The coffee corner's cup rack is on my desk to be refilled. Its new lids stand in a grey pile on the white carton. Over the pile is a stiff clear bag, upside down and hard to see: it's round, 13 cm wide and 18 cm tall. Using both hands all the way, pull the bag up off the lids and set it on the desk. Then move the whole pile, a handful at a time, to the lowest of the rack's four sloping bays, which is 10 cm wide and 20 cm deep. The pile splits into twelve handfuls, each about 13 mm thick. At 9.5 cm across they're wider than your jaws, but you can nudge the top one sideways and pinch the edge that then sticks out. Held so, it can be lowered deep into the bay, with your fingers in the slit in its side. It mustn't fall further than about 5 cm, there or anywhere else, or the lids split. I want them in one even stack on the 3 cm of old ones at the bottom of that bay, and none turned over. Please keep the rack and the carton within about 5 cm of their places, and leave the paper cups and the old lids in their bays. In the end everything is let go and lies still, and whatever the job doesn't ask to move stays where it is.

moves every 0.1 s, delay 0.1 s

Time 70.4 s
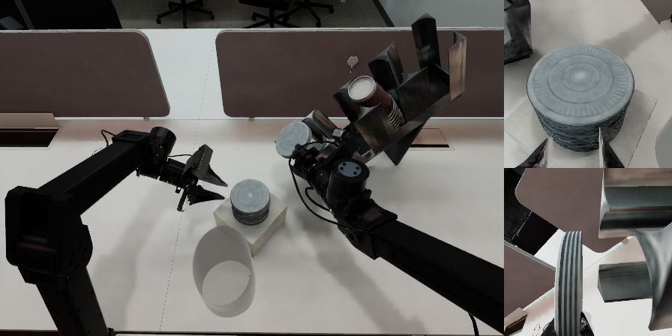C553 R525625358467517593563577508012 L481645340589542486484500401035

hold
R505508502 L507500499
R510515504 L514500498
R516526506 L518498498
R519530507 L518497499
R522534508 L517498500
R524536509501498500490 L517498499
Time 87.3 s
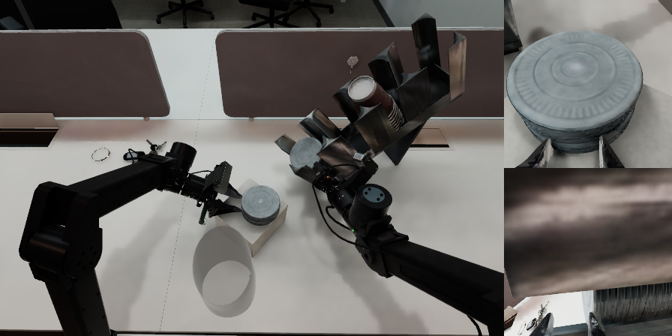C553 R538638354467515593563577510024 L491658338590542486485500401035

R497508485495493505500 L497501502
R494509484493492508500 L494501502
R489515478490486513500 L494499501
R484518473488481518500 L494498502
R481519470486478521506 L497496501
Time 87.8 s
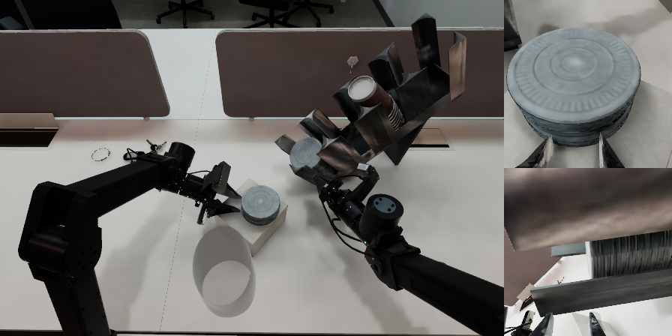C553 R536642346452518586551586511024 L489658338589543486485499401035

R479516469487477522506 L498495501
R480517468486476522506 L499489500
R480516468486476522500 L499483501
R483512471489479520500 L500486501
R485508475491483517500 L500492500
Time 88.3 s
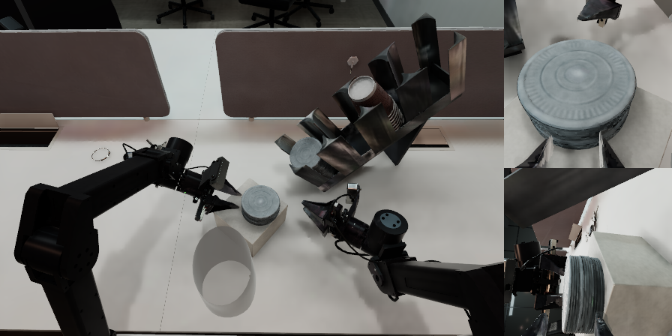C553 R528651332420511559516599503032 L489654339589543486485500401035

R492501486495490510500 L501496499
R497498494498496505500 L502496500
R500500498 L506497500
R500502498 L509498499
R500502498 L513498499
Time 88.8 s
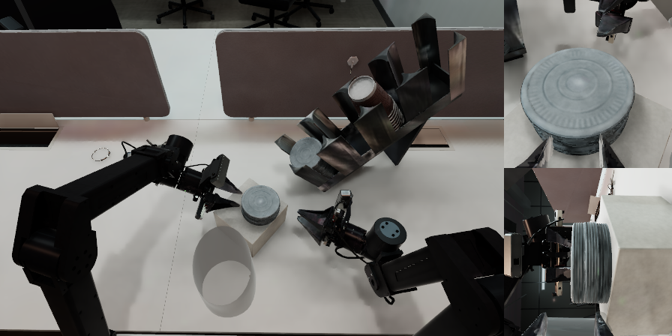C553 R525652327413503548504600499032 L490652338589543486485500401035

R500503498 L515499499
R500502499 L516500499
L516500499
L509500501
L503500502
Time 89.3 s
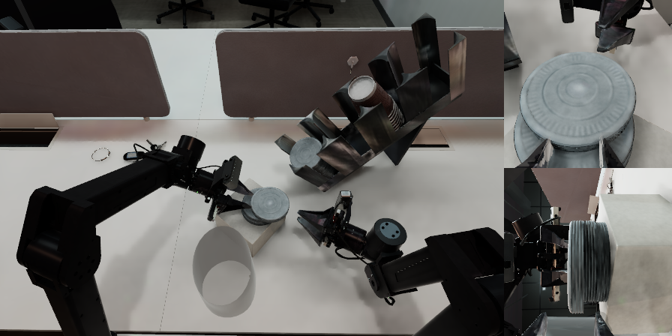C553 R525652327413504548503600498032 L497652337589543486484500401035

hold
hold
L489500503
L478499504
L473498504
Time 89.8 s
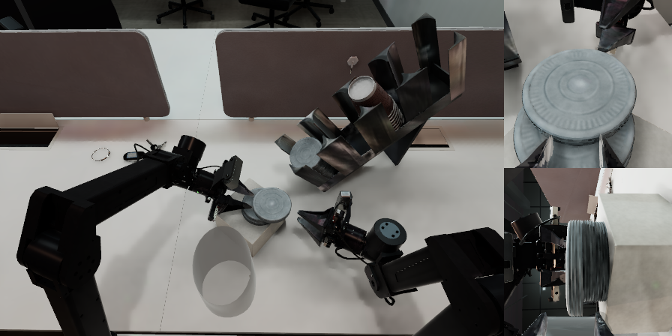C553 R525652327413504548503600498032 L495652338589544487485500401035

L475497502
L486497500
L496498498
L501499498
L502499498
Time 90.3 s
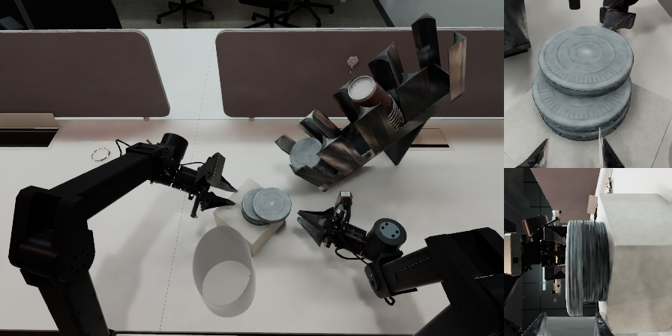C553 R525652327413504548503600498032 L486652339589545488486501401035

L502499499
L502498499
L501499499
hold
hold
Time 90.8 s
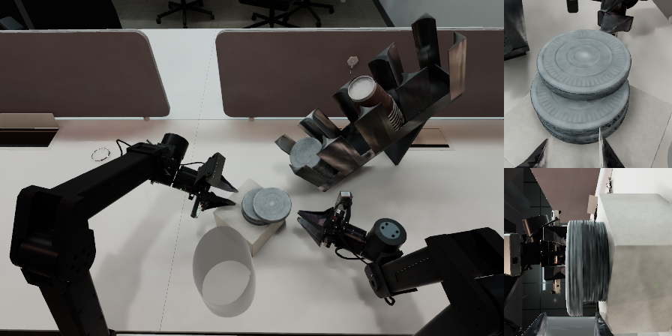C553 R525652327413504548503600498032 L487651339589543487485500401035

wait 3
R491500505
R482501510
R479501514
R480501515
R489501510500502500468
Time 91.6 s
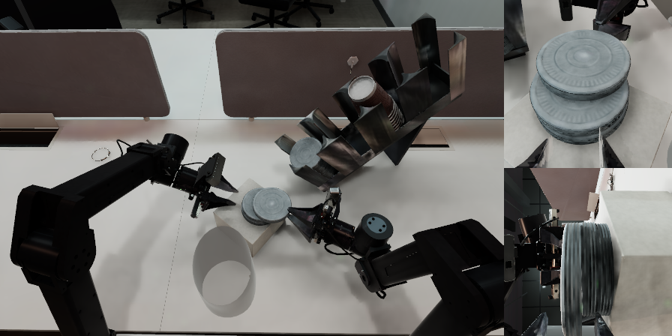C553 R518653330412504547503600498032 L487651339589543487485500401035

R497501505500502500468
R501500503500501500483
R501500503500501500489
R501500502500501500489
R501500502500501500489
R504490499500501499490
R507481497501502498490
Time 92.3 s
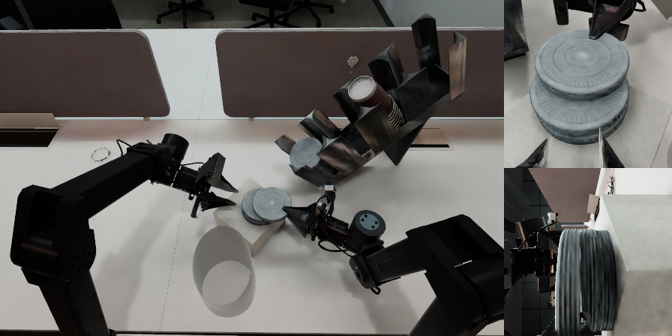C553 R516652332412504548504600497012 L487651339589543487485500401035

R509475494505505494490 L501503501
R509477492508509490490 L502507501
R509477492512513484490 L502509502
R509478493514516481490 L502510502
R512478498514520478490 L501507501
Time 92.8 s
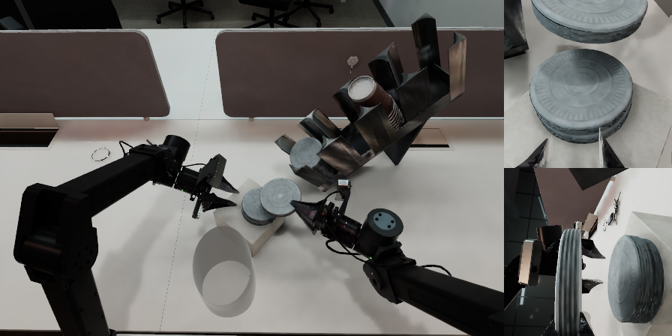C553 R520639328420509560518598509011 L487653340589543487485501401035

R515477503514522477490 L501503500
R518477515512524478490 L500501500
R519478523510525480490
R514482535507522484490
R510484544506519487490
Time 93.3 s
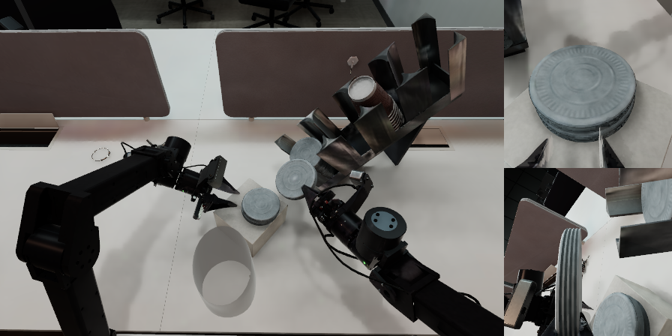C553 R526628334451517585552584514011 L488654340589543487485501401035

R502489550504513491490
R495490552504508495490
R493491542504504498490
R494492530504501500490
R497491515503500501490
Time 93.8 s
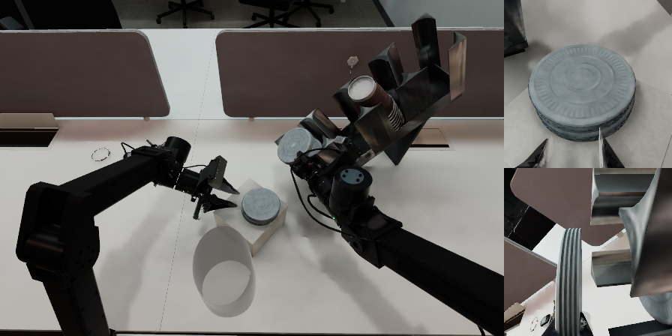C553 R525627355467519593564577506011 L488655340589543487485501401035

R498492505
R498492501
R498493501
R498493501
R499493500
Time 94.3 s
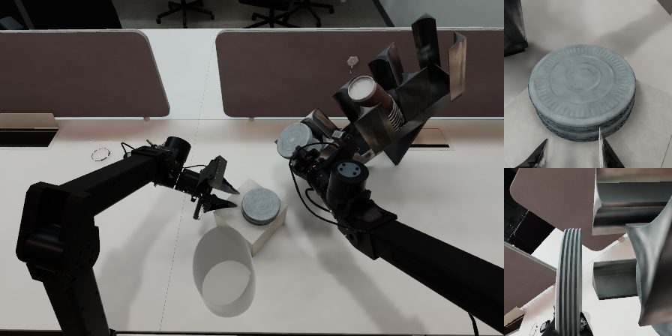C553 R525626358468518593563577507011 L488655340589543487485501401035

R499495500
R499496500
R500497500
hold
hold
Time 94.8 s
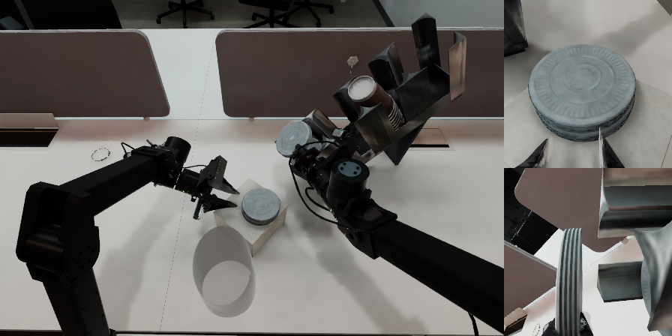C553 R525625358467517593563577508011 L488655340589543487485501401035

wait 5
R502505501 L505500499
R504511502 L511500498
R507516503 L514499498
R509520504 L514499499
R512522505 L513499499
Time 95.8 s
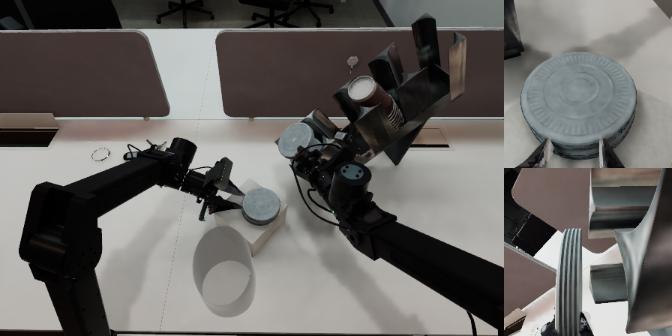C553 R527628359467516593563577509011 L492655339589542486484500401035

R514524506 L514498499
R513523506 L513497500
R512520505 L512498500
R506512503501499499514 L507498501
R501506501500500499514 L503498502
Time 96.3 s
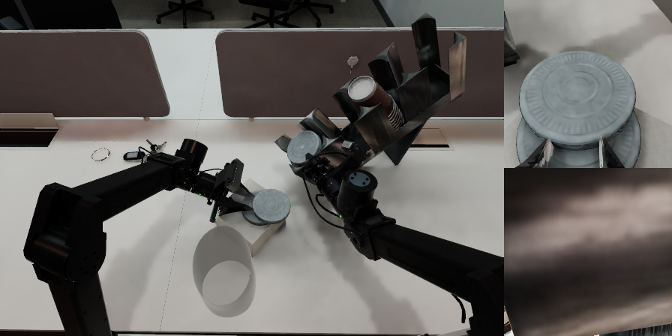C553 R533637361467517593563577508013 L498655338589543486484499401035

R499502500500500500510 L500498502
R500504500 L499498502
R500504500 L499498502
R499504499 L500498502
R500504499 L500498501
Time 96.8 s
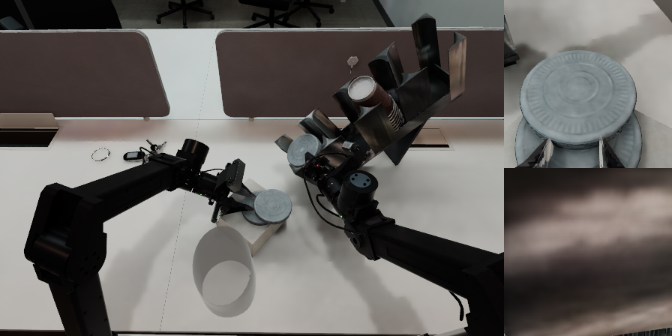C553 R534637362467516593563577509024 L498655338589543486485500401035

R500503500
R504501490 L488499502
R507498481 L477499504
R509495477 L472498504
R509495476 L473497501
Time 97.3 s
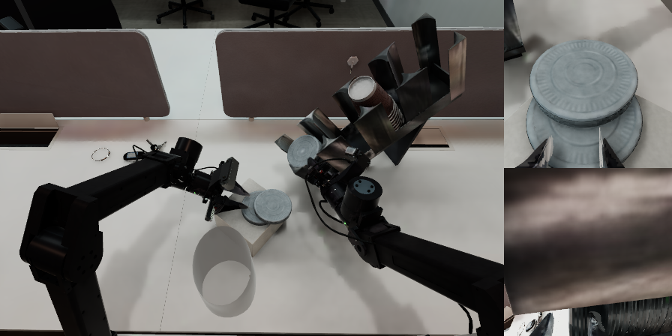C553 R535638357467516593563577509024 L493655340589545488486500401035

R506500480498498501500 L485498498
R503502485497496502500 L496499496499502498500
R499507486495493505500 L502500497
R497510486494491508500 L503500497
R493516480491485513500 L502500497
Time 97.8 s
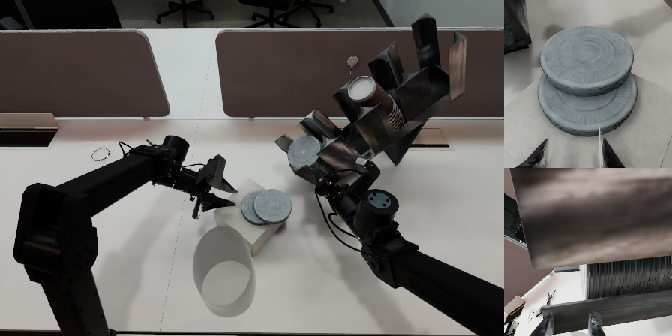C553 R537638348461518591559580509024 L487654340589545488486501401035

R490519474489480517500 L502500498
R485520471488477521507 L501500498
R482519471488476522507
R480520471488476522506
R480518471488477522500
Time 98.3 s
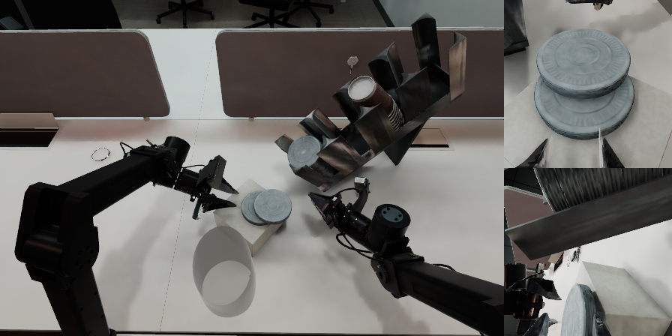C553 R532650337431518570530595506030 L487654340589543487485500401035

R482513475490480519500
R485509480493484516500
R491502489497491510500
R497497495500496504500
R499497498
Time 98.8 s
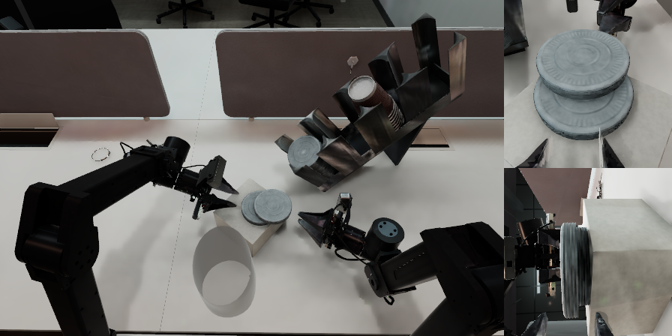C553 R526656328413507549506600497032 L487654340589543487485500401035

hold
hold
R492500505
R483500510
R480502514
R481504514
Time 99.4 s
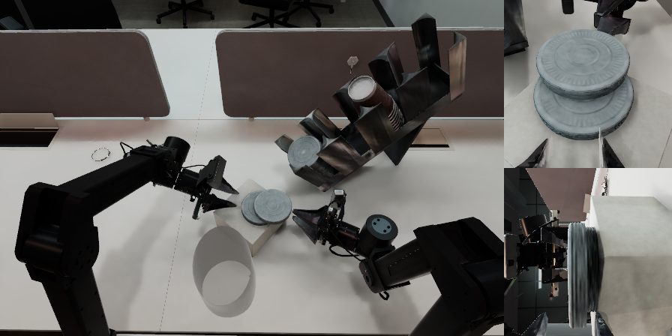C553 R521655330412506547506600498032 L487654340589543487485500401035

R490503509498501500468
R497502504499501500468
R500502502499501500483
R500502501499501500489
R501503501499501500489
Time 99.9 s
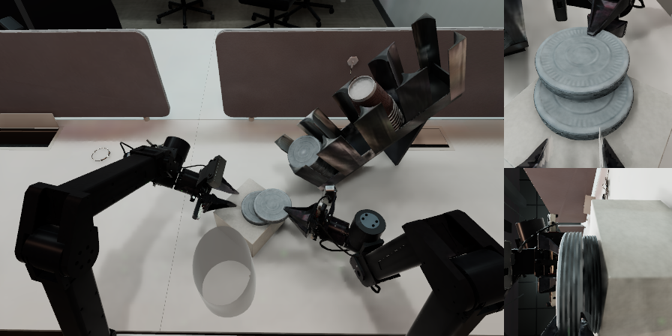C553 R517655333412505547505600498012 L487654340589543487485500401035

R501503501499501500489
R504493498
R507484496499502499490
R507478491502505496490 L500504500
R506477488505507494490 L500507500
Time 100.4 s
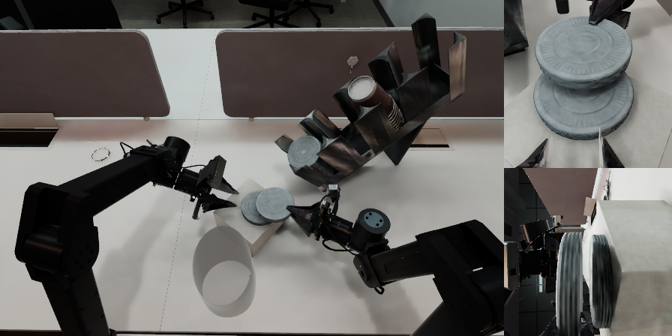C553 R519651332413507550506600497012 L487654340589543487485500401035

R506476485508514489490 L500510500
R507474484510519485490 L499510499
R511472491512523481490 L499506500
R514474500512525478490 L500503501
R517474516511525477490
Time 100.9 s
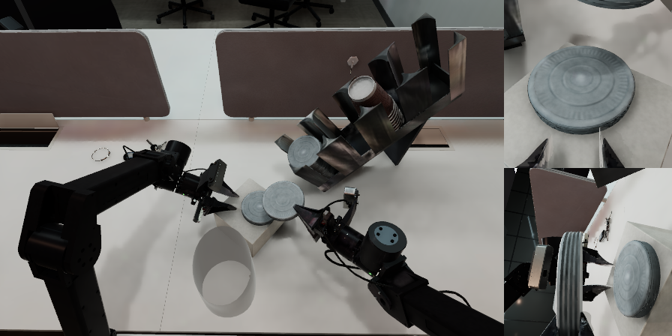C553 R522637325431512571527596509012 L487658339589543486485500401035

R520473529511524477490
R516476542510520479490
R510479550509516482490
R501485553506510488490
R495487554505506493490
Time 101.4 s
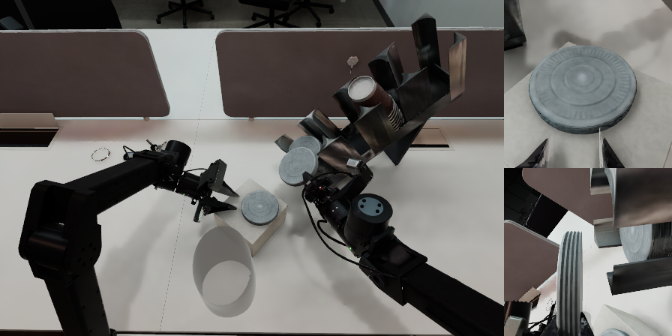C553 R527627342463519591559580508012 L487658340589543487485500401035

R493489543505502497490
R494491532504501499490
R495491516503500501490
R497491505503499501490
R499491501503499501490
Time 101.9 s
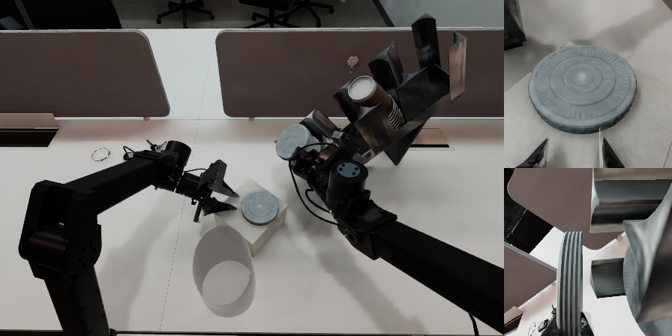C553 R525627358468520593564577506012 L487658340589543487485500401035

R499491501503499501490
R499491501503499501490
R499491501503499501490
R499493501
R499495501
R500497500
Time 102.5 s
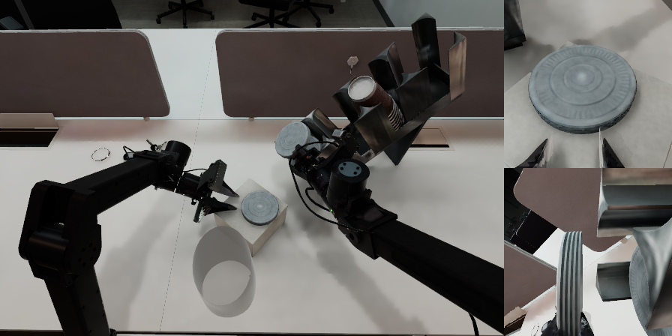C553 R525625358467517593563577508012 L487658340589543487485500401035

hold
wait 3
R504507502 L505500499
R509514504 L511500498
R512522505 L515500498
R513524505 L515499499
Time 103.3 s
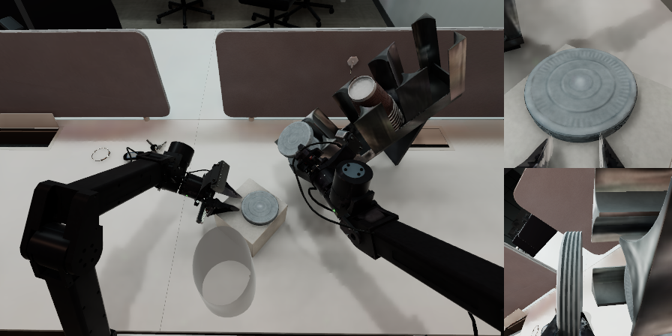C553 R527627359467516593563577509012 L490658339589542486484500401035

R511521505 L514499500
R510519505 L513499500
R505512503500499500514 L512499500
R502506501500500500513 L512499500
R499502499500500500510 L507499501
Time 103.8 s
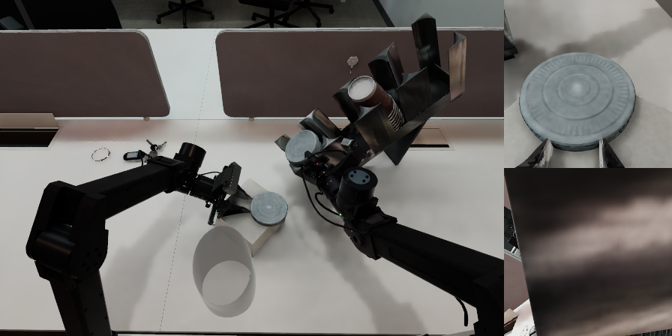C553 R532634361467516593563577509019 L497658338590542485484500401035

R499504499 L502499502
R503503490 L500499502
R507502480 L499499503
R509499475 L487499505
R508500476 L476498505
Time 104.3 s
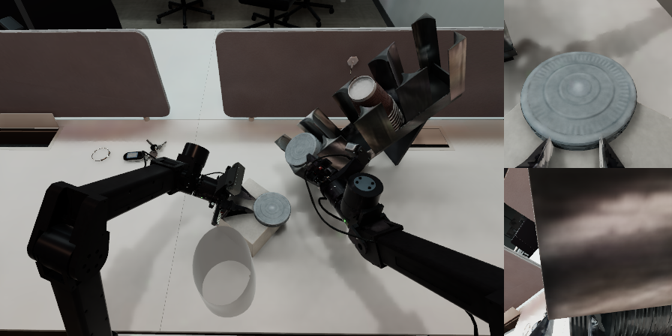C553 R534634356467515593563577510024 L498658337589543486484499401035

R506504481497498501500 L471498505
R504507485496497502500 L473496503
R501512486495494505500 L485496500
R498515485493492507500 L496498497
R495523479490486513500 L501499497
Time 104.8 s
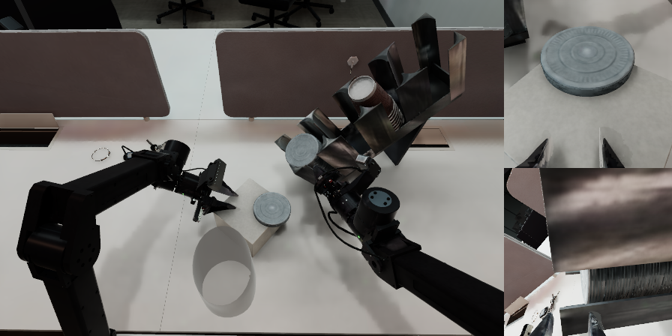C553 R536635348462517591559580510024 L486658340589544488486500401035

R492529473487481517500 L502499498
R487533470485477520507 L501499498
R483531470486476522507 L501499498
R481531471486476523506
R480529472487476523500
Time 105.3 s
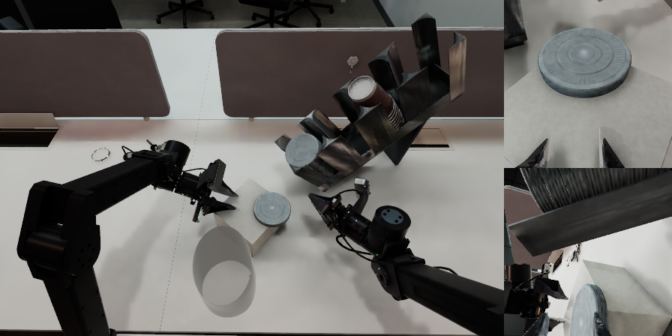C553 R532650336431518570531595506031 L487658340589543487485500401035

R482522477489480519500
R485515481492484516500
R492506490496491509500
R497501495499496504500
hold
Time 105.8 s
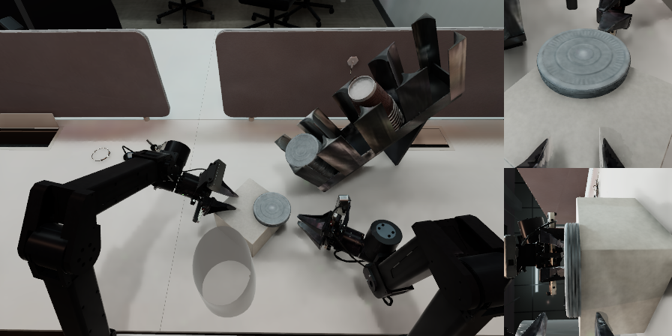C553 R526658328413507549507600498032 L487658340589543487485500401035

R500502499
R500502499
R500503499
R500503499
R500502499
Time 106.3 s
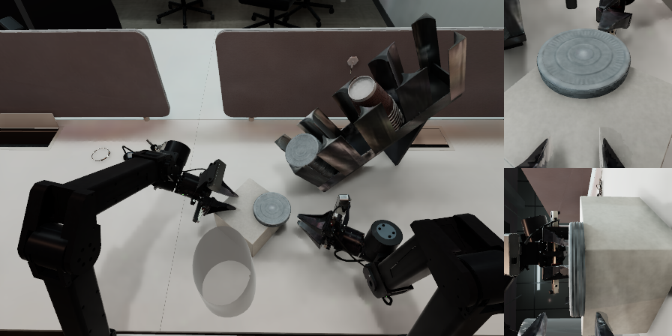C553 R525658328413507548506600498032 L487658340589543487485500401035

hold
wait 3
R492501505
R483501510
R479502514
R480502514
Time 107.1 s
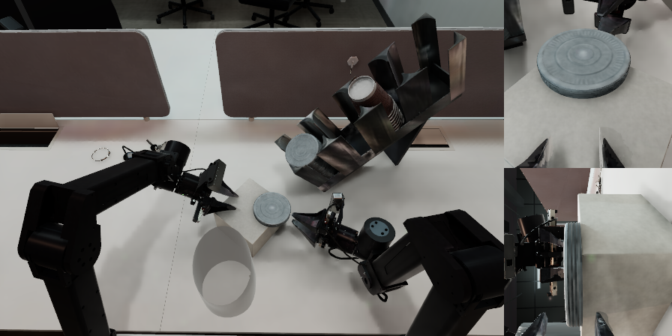C553 R521659330412507547506600497032 L487658340589543487485500401035

R488502509499502500468
R496501505499502500468
R500500502499501500483
R500501502499501500489
R500501502500501500489
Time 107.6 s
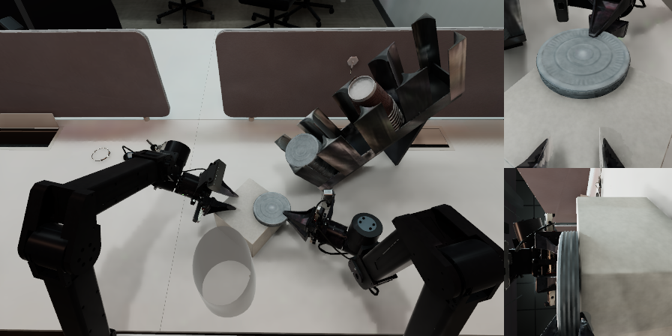C553 R517659332412507547506600496012 L487658340589543487485500401035

R500501501500501500490
R504491499
R507481497501502499490
R506473494504504495490 L493494501500500500508
R503471492507507492490 L485488502500500500508
R502467490510512487490 L478482503500500500516
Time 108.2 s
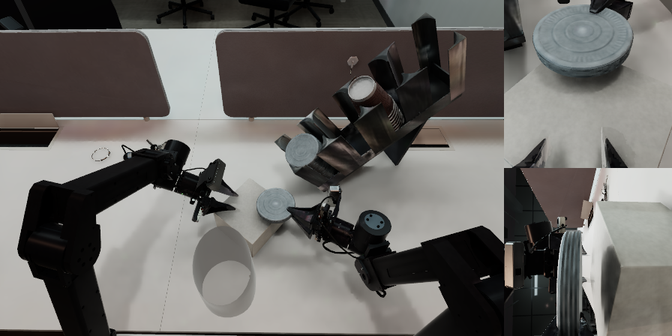C553 R519651331415508552509600499011 L486656340589543486485500401039

R502464491513517482490 L473479503500500500512
R507464498515521479490 L476480501500501500513
R512467505514523477490 L480485500499501500508
R519471516512524478490 L489493498
R523474523511524480490 L496498497
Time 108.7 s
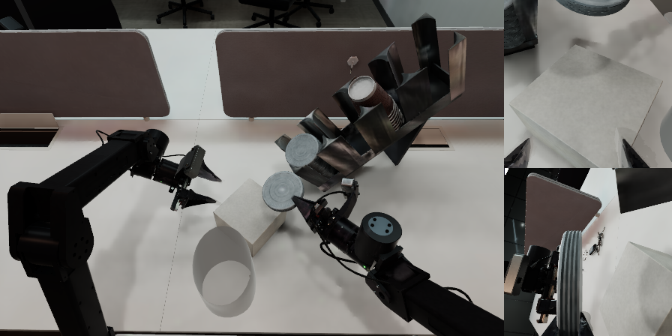C553 R521632329437516576539591513011 L475648342589543487485501401060

R519481534508521483490
R514483541507517486490
R504488548506511491490
R498490553505508494490
R493490543505503498490
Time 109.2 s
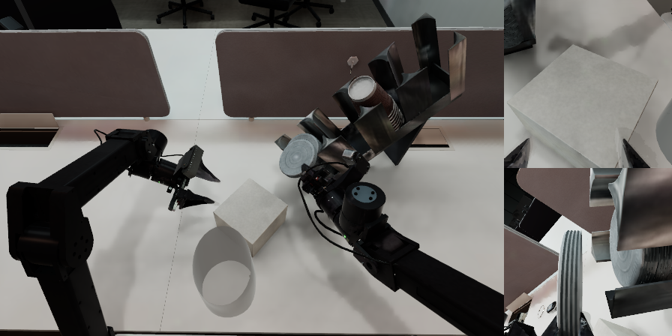C553 R527627347465520592562578507011 L475647341589543486484500401060

R494490532504501500490
R495491516504500501490
R497491506503499501490
R498491501503499501490
R498492501503499501490
